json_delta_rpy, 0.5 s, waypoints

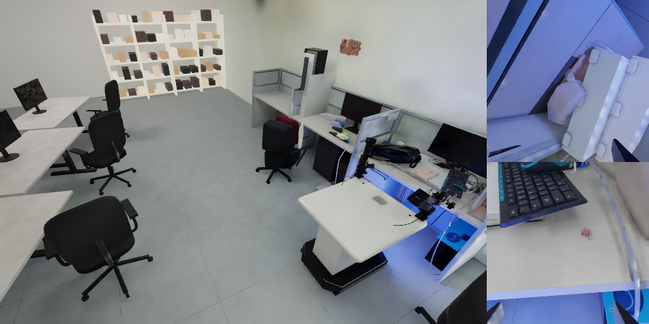R 266 -313 409, 94 4 -35, -1 -99 -13, 77. L 268 412 259, 71 2 -71, -56 -59 -58, 88. Camera -1858 -800 1719, 38 74 -55, 89 -45 0

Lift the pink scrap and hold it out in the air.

{"right": {"position": {"x": 68.2, "y": -15.4, "z": -17.4}, "rotation": {"roll": -3.7, "pitch": 4.6, "yaw": 5.1}, "grip": 0.66}, "left": {"position": {"x": 6.2, "y": 15.2, "z": -58.1}, "rotation": {"roll": 17.3, "pitch": -0.8, "yaw": -17.9}}}
